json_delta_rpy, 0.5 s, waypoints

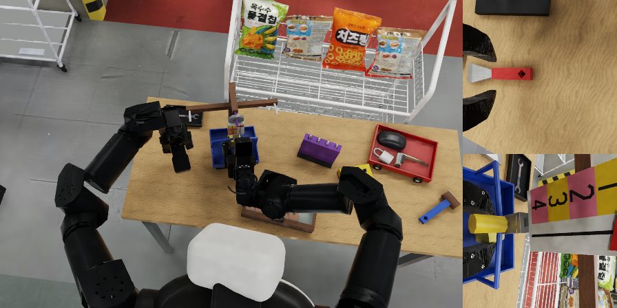R 565 35 108, 84 17 -52, 18 -98 -2, 36. L 533 221 64, 13 4 -99, -31 95 0, 47. Camera -8 16 1328, 39 2 -92, 9 -100 2

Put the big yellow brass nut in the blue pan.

{"right": {"position": {"x": -1.7, "y": -0.3, "z": -2.3}, "rotation": {"roll": -0.1, "pitch": 0.2, "yaw": 0.0}, "grip": 0.55}, "left": {"position": {"x": 0.0, "y": -0.1, "z": 0.1}, "grip": 0.51}}
